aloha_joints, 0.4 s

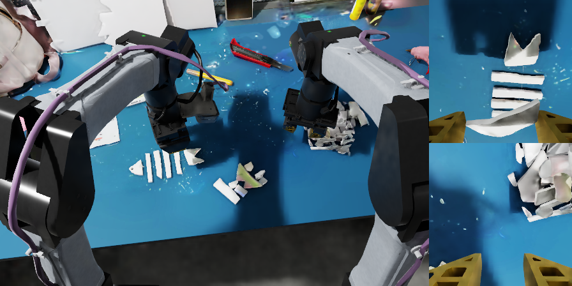R joints 11 112 83 -64 0 27, 347 -163 72, -4 -1 -100, -28 -96 2, 28. L joints -19 111 84 -65 1 52, 332 111 83, -3 -1 -100, -94 -33 3, 50. Camera 0 -5 719, 44 4 -90, 2 -100 -3
[-0.340, 1.931, 1.470, -1.135, 0.019, 0.901, 0.54, 0.192, 1.949, 1.456, -1.112, -0.001, 0.478, 0.30]

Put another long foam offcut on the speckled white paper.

[-0.171, 2.036, 1.597, -1.173, 0.003, 1.183, 0.50, 0.301, 1.869, 1.398, -1.107, -0.007, 0.782, 0.31]
